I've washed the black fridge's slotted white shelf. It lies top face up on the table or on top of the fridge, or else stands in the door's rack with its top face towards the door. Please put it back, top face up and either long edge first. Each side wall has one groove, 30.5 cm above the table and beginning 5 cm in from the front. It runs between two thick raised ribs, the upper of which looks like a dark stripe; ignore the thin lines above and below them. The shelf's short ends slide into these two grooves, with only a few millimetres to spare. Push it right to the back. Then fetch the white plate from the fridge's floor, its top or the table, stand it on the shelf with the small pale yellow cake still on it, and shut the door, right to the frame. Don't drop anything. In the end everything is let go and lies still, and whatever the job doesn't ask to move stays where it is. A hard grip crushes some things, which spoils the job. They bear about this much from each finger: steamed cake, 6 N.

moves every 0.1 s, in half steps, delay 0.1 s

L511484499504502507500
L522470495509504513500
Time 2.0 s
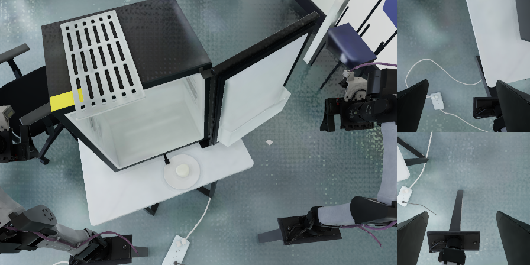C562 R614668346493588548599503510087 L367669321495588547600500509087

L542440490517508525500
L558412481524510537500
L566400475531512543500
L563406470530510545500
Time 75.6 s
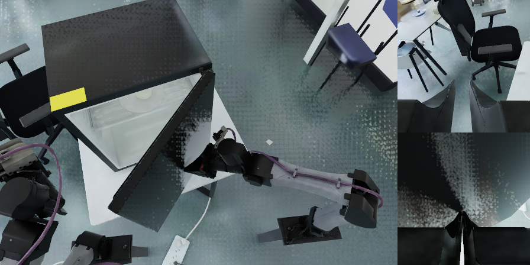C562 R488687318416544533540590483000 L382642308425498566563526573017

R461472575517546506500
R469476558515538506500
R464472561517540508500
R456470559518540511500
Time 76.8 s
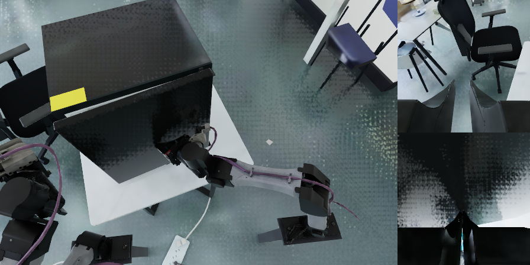C562 R466682336432524570523597489000 L382642308425498566563526573017

R494488517505508503500
R492490517505506503500
R492492517503504503500
R493492519504504501500
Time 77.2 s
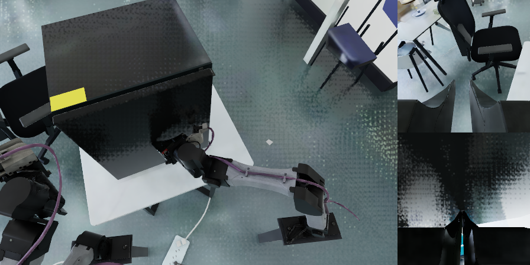C562 R462681337433521571520598490000 L382642308425498566563526573017

R497492520504506501500
R502494523504506501500
R508496525504508499500
R510496525504508499500
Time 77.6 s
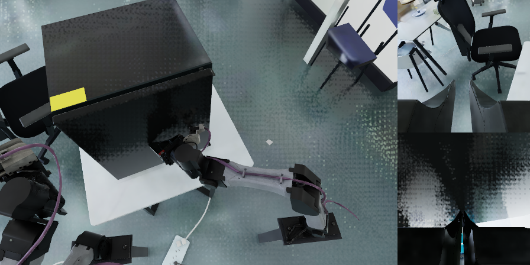C562 R460681336432520570519598491000 L382642308425498566563526573017

R512494526504508499500
R512496526502508499500
R512496526502508499500
R512496526502508499500
R510496525502508499500
R511496523502508499500
R511496523502508500500
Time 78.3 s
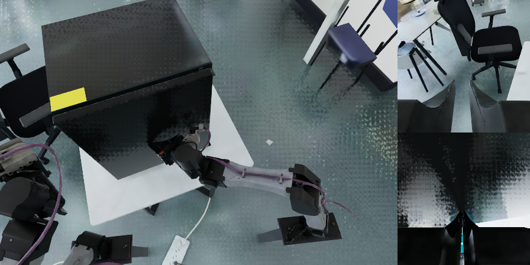C562 R460681336432520570520598492000 L382642308425498566563526573017

R511496523502508500500
R511496523502508500500
R511496521502508500500
R509496521500508500500
R509496521500508500500
R509496521501508502500
R511496521501508502500
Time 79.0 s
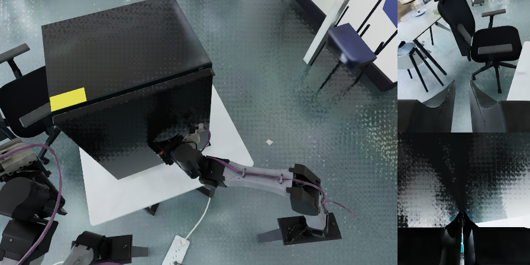C562 R460681336432520570521598492000 L382642308425498566563526573017

R511496521501508502500
R511498521501508502500
R517494515500508502514
R523490506500508502509
R537480493500508502523
R548470479501508504516
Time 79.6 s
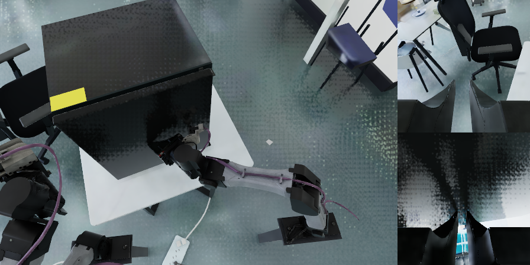C562 R460682336432521570522597492013 L382642308425498566563526573017

R557460469501506504528
R553448460500504506518
R540450446498496508510
R522468444497490505500
